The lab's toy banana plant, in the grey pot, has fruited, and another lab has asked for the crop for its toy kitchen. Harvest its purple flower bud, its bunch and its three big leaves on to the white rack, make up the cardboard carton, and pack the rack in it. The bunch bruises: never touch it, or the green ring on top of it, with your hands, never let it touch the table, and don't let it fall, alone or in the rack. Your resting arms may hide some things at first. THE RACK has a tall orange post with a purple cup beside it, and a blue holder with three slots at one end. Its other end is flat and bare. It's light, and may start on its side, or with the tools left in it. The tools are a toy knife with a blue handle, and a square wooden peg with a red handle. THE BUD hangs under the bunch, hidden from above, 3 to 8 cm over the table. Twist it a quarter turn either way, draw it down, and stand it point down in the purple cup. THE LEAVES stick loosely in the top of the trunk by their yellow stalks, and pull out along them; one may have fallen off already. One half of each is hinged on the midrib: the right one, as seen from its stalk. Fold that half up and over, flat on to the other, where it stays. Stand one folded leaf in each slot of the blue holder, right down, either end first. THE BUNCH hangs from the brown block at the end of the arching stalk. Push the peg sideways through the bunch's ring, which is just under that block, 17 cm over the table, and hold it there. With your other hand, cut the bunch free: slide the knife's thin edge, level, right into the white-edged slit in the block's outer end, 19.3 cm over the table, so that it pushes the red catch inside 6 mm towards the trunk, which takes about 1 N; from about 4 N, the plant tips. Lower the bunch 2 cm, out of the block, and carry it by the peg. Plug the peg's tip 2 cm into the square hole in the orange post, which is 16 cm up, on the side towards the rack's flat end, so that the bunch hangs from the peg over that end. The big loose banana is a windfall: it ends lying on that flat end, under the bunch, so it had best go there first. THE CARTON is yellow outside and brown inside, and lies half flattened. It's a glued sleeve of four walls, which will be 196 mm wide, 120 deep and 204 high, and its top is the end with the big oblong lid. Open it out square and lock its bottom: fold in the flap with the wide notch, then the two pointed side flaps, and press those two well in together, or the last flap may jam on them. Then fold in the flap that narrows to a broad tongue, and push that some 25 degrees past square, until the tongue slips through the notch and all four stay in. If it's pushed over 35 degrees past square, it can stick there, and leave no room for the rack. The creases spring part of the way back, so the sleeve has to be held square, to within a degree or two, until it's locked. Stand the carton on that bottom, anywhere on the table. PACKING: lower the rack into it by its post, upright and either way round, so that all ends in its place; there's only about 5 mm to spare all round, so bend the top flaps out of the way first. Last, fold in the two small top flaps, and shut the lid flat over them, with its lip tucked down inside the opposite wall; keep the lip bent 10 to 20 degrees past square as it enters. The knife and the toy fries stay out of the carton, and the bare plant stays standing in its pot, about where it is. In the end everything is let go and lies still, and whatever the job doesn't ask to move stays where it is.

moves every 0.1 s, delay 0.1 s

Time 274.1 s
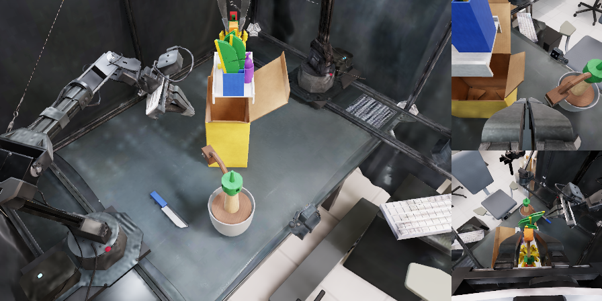C551 R500621434499566425400502502020 L476660406574567501499500600000

R495510497
R496510497
R497509497
R497508497
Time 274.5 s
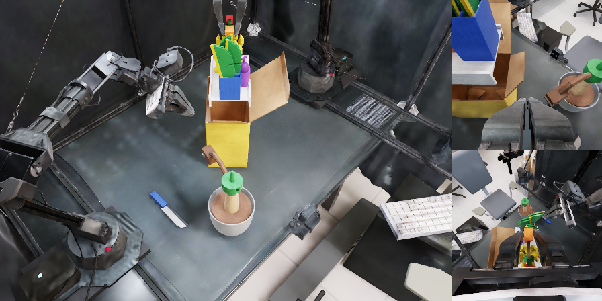C551 R498623432499566425400502502020 L476660406574567501499500600000

R497509497
R499507498
R501505499
R502503500
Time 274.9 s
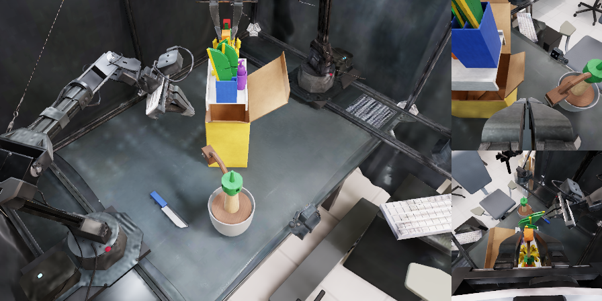C551 R496625432499567425400502502020 L476660406574567501499500600000

R503503500
R503502500
R503503500
R503501500
R503500500
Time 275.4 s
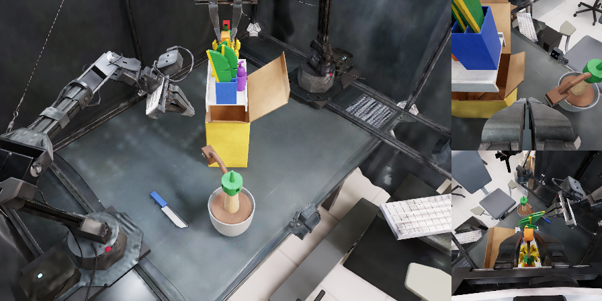C551 R496626432500567426400502502020 L476660406574567501499500600000

R503497500
R504497500
R504496500
R503497500
R502497501
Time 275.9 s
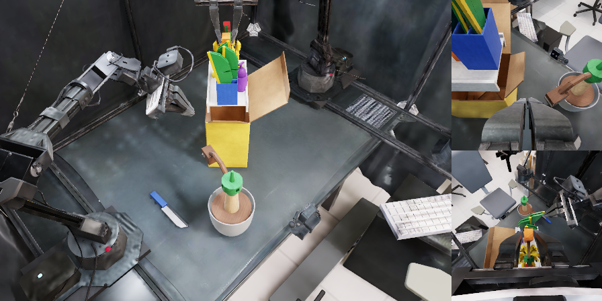C551 R496626431500567426400502502020 L476660406574567501499500600000

R501498501
hold
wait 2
R500506500
R500513499501500501490
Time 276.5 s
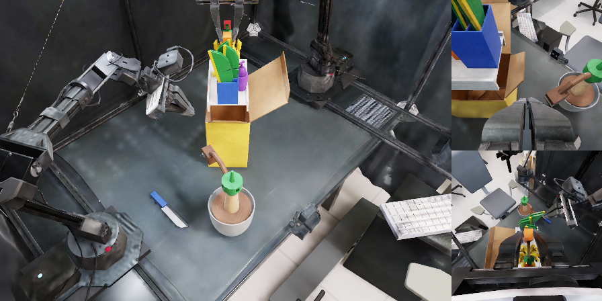C551 R497626432500567426400502502020 L476660406574567501499500600000

R501517498
R500519498
R500517499
R500515500
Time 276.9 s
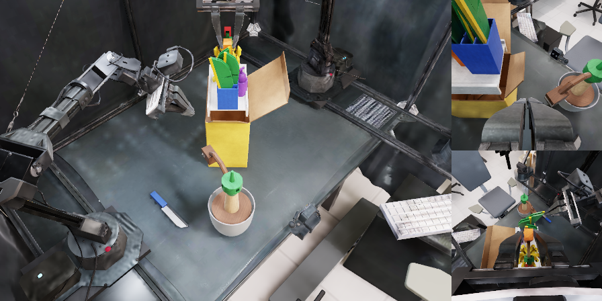C551 R497631431500568426400501501020 L476660406574567501499500600000

R500513500
R500512499
R500509499
R500509500
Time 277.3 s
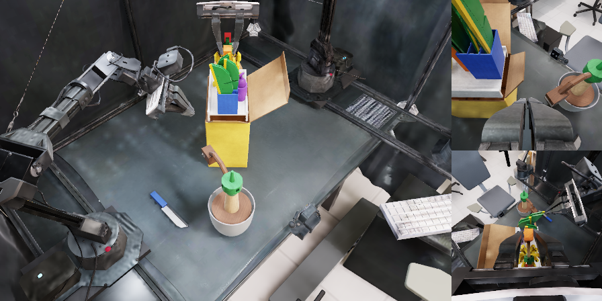C551 R497636431499568426400501502020 L476660406574567501499500600000

R501508499
R501509499
R500507499
R500503499
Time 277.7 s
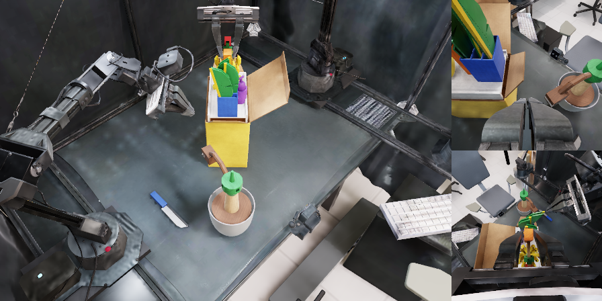C551 R497638432499568427400501502020 L476660406574567501499500600000

hold
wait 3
R500514499
R500527499
R499535499
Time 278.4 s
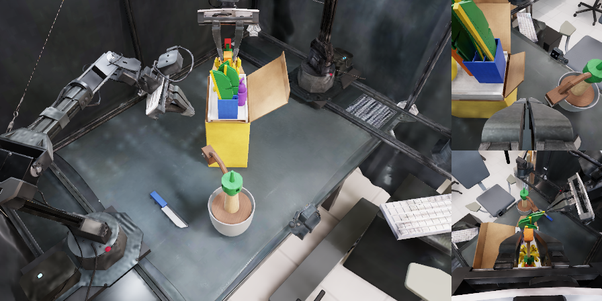C551 R497641431500568426400501501020 L476660406574567501499500600000

R499537500
R500537500
R500537500
R500537499
